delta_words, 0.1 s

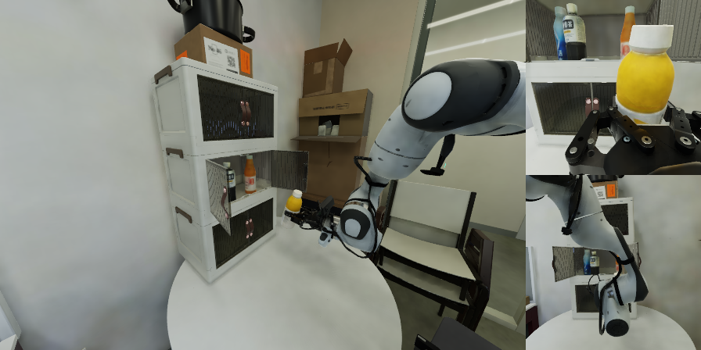R 122 354 699, -77 -5 64, 64 1 77, 66. Camera 612, 0 25 97, 100 1 0

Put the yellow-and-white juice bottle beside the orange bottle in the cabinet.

R left 40 up 103 near 6 tipaway 7 ccw 1 tipleft 8 close 40
